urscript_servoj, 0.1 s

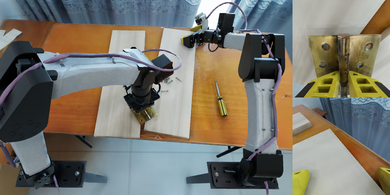R joints -2 157 117 4 -51 -20, 638 -203 23, 53 76 -36, 78 -61 -14, 94. L joints -53 114 81 -57 0 -85, 221 16 56, -1 -1 -100, 53 -85 0, 12. Camera -32 -1 620, 46 1 -89, 1 -100 0
servoj([-0.0352, 2.7437, 2.0469, 0.0743, -0.8984, -0.3557]) # right
rq_move(0) # right
servoj([-0.9208, 1.9935, 1.4224, -0.9984, 0.0076, -1.4775]) # left
rq_move(223) # left

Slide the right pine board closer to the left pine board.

servoj([0.0222, 2.6909, 1.9730, 0.0319, -0.9378, -0.3711]) # right
servoj([-0.9210, 1.9925, 1.4205, -0.9971, 0.0094, -1.4777]) # left
rq_move(235) # left
